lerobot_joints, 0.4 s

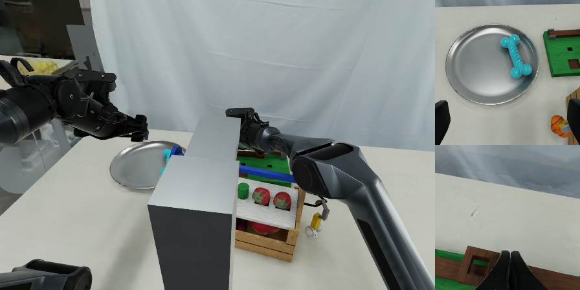R joints 10 145 -118 -44 25 57, 569 56 81, 76 20 -61, 24 -97 -2, 0. L joints -2 57 -48 -1 42 0, 285 289 255, 71 2 -70, 4 -100 1, 99. Camera -176 -22 566, 81 17 -56, 20 -98 0
{"right_j1.pos": 10.1, "right_j2.pos": 145.3, "right_j3.pos": -118.1, "right_j4.pos": -44.4, "right_j5.pos": 25.0, "right_j6.pos": 57.3, "right_grip.pos": 0, "left_j1.pos": -2.3, "left_j2.pos": 57.3, "left_j3.pos": -48.4, "left_j4.pos": -0.8, "left_j5.pos": 41.6, "left_j6.pos": 0.4, "left_grip.pos": 99}

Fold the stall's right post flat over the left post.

{"right_j1.pos": 10.1, "right_j2.pos": 146.9, "right_j3.pos": -117.7, "right_j4.pos": -44.5, "right_j5.pos": 25.3, "right_j6.pos": 57.3, "right_grip.pos": 0, "left_j1.pos": -2.2, "left_j2.pos": 56.5, "left_j3.pos": -48.6, "left_j4.pos": -0.1, "left_j5.pos": 40.0, "left_j6.pos": 0.2, "left_grip.pos": 100}
